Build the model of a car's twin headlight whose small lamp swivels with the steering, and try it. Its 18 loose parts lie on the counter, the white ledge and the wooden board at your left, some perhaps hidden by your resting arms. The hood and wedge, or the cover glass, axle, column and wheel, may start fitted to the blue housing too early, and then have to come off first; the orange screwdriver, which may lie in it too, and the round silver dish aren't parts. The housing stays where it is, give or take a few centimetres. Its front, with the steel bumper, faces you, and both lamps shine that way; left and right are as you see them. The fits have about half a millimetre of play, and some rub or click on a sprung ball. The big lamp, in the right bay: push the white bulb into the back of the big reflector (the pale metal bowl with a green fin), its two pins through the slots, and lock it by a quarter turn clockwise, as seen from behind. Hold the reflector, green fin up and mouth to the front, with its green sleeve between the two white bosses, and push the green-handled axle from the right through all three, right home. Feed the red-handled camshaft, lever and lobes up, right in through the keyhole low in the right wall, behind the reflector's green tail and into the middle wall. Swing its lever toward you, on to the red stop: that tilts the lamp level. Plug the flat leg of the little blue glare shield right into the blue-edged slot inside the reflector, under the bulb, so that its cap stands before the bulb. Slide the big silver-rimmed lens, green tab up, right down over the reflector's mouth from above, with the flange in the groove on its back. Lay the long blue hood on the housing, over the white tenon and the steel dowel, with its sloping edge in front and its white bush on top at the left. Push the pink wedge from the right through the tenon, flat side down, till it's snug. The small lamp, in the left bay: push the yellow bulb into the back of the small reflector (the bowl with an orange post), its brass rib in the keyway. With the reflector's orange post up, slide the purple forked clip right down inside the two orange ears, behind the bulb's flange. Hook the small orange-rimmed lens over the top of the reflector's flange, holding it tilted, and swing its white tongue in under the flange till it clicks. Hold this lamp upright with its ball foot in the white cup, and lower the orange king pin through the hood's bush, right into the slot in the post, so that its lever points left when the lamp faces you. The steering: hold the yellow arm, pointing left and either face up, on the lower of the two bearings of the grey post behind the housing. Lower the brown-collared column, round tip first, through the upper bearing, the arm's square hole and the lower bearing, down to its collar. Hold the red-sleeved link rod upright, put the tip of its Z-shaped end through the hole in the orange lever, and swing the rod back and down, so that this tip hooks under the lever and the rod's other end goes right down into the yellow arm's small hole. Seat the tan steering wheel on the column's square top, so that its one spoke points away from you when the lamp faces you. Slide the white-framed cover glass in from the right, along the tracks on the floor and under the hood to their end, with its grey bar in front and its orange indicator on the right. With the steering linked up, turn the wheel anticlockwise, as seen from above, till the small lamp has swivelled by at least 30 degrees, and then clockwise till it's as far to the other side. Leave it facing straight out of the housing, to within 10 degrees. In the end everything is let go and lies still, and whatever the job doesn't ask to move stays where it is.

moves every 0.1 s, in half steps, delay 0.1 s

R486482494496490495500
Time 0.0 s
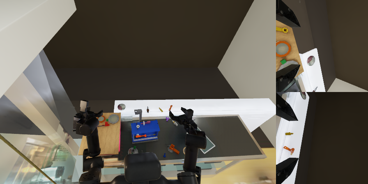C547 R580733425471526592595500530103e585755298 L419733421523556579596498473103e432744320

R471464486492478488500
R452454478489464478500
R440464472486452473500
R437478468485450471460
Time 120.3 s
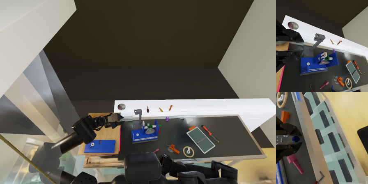C547 R558791344517587546406500534019e627717289 L474724390554569548522544413022e381700307

hold
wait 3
R500478500
R500456500
R502440508
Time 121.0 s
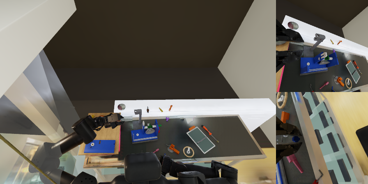C547 R557789343517588545406501534019e628717290 L474724390554569548522544413022e381700307

R503440510
R497466532494492495490
R489494555485484492490
R474492591479478493490
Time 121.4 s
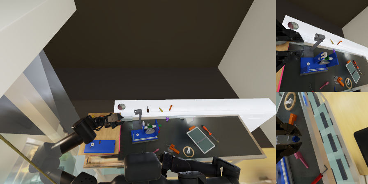C547 R556782344517590540404505529019e627715294 L474724390554569548522544413022e381700307

R462482605474472495490
R448464617477470500490
R440458611479472506490
R435450600480474510490e432464609
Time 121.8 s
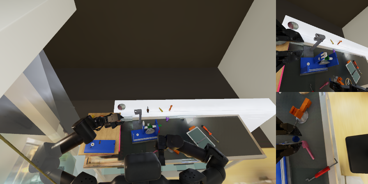C547 R547780360511597522401510506019e616718312 L474724390554569548522544413022e381700307

R433444592482474511490e430446604
R447442576490480509490
R456446556494486508490
R475480545512494507490
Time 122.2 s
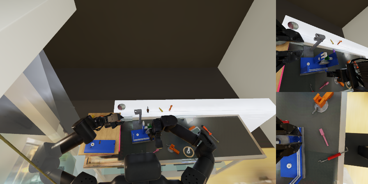C547 R534771374500600510401501487019e605712329 L474724390554569548522544413022e381700307

R491510542529500506490e521482492
R499520517528500504490e535486477
R505512511528500502490
R500510508528500504490
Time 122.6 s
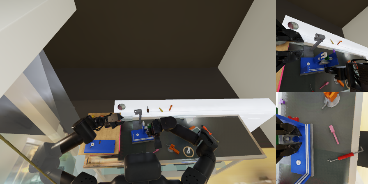C547 R532772382496596527401500486019e606710329 L474724390554569548522544413022e381700307

R502512506526500505490
R499514504526500505490
R500514506526500503490
R499510498513500502490
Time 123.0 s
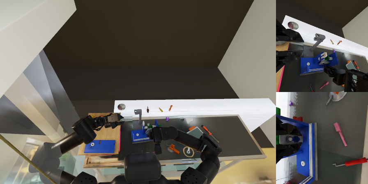C547 R531774384494588547401500486019e611713323 L474724390554569548522544413022e381700307

R501504496
hold
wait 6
R502500499502498501490
R502500499505496503490
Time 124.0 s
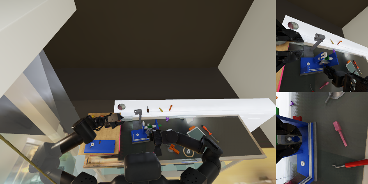C547 R531774384492586550401500486019e613714321 L474724390554569548522544413022e381700307

R501502498
R500500500
R499500502
R499500504
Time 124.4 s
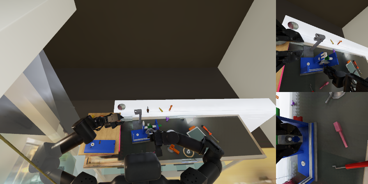C547 R532775384491585552401499485019e614714320 L474724390554569548522544413022e381700307

R498500509
R497500511
R496500509
R497500505
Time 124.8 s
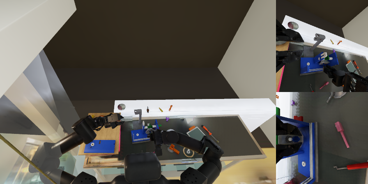C547 R532775385491585552401499485019e613714320 L474724390554569548522544413022e381700307

R497498505
R497500505
R498498507
R500498506
